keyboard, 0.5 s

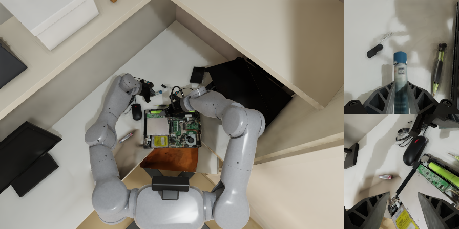R -45 1079 358, -73 68 -7, 54 64 55, 37. L -103 1182 513, 53 83 17, 32 -1 -95, 14. Camera 1232, 1 95 31, 100 -1 0

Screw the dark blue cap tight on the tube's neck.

R> d1 L> d2 f34 w6 q1 j1 x14
